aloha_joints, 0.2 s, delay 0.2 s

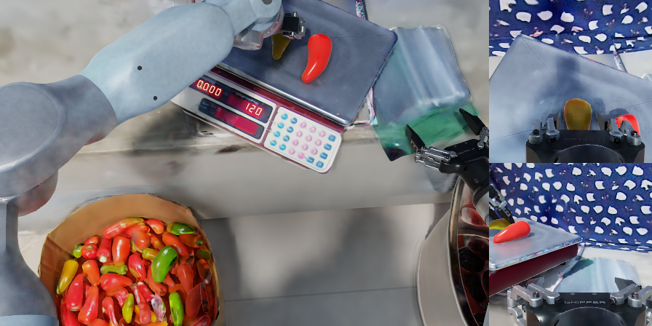R joints -67 79 57 104 4 -23 -39, 539 -347 558, 93 24 -29, 24 -97 -1, 104. L joints -31 -84 72 -52 -135 37 -35, 722 -92 583, 44 -28 -85, -28 -95 16, 56. Camera 127 23 1381, 39 -3 -92, -8 -100 0
[-0.549, -1.473, 1.255, -0.908, -2.361, 0.640, -0.619, 0.54, -1.175, 1.381, 0.994, 1.824, 0.071, -0.404, -0.682, 1.00]

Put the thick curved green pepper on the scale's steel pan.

[-0.629, -1.355, 1.224, -1.120, -2.430, 0.614, -0.735, 0.55, -1.175, 1.381, 0.994, 1.824, 0.071, -0.404, -0.682, 1.00]
